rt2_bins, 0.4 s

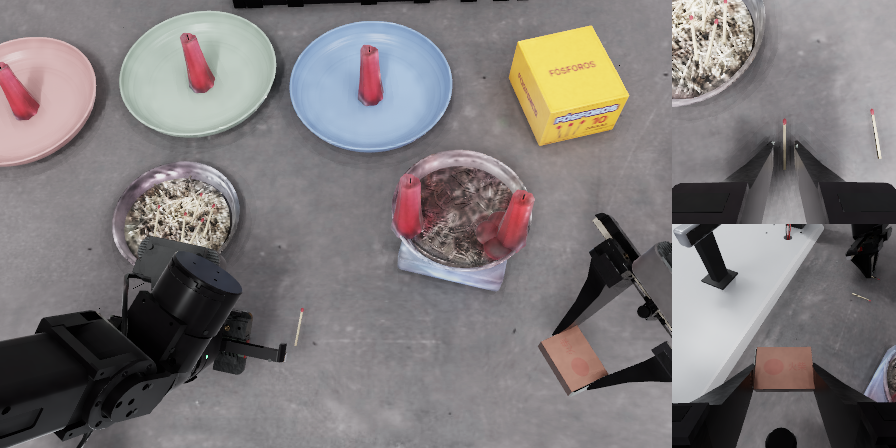R 170 -175 126, -32 70 -64, 91 42 0, 48. L 239 158 12, 49 -11 -86, -21 -98 0, 19. Camera -6 -4 705, 46 6 -88, 1 -100 -6

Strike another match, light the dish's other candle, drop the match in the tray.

0 128 128 128 128 128 128 135 129 128 128 129 127 130 255
